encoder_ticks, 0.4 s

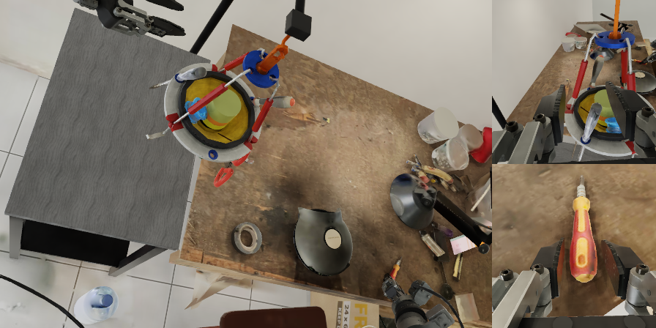R joints 60 -42 -117 106 76 -17 22, 314 -624 13, 60 -37 -71, -53 -85 -1, 35. L joints -28 -19 58 -92 -77 9 56, 518 140 411, 25 -92 -29, -97 -25 -1, 36. Camera 82 235 926, 40 -37 -84, 11 -89 44
2732,1570,713,3255,2913,1859,2297,35,1731,1837,2707,996,1171,2150,2689,36

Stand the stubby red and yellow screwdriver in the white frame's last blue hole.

2737,1571,706,3249,2911,1862,2296,0,1731,1837,2707,996,1171,2150,2689,36
